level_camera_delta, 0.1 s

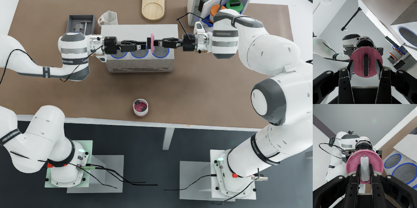R 7 845 618, -100 0 -2, -1 71 70, 19. L -45 851 607, 100 2 2, -3 69 72, 48. Camera 1094, 1 93 37, 100 -1 0

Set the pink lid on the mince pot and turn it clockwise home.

R500500500500500500481 L513495509498498496499
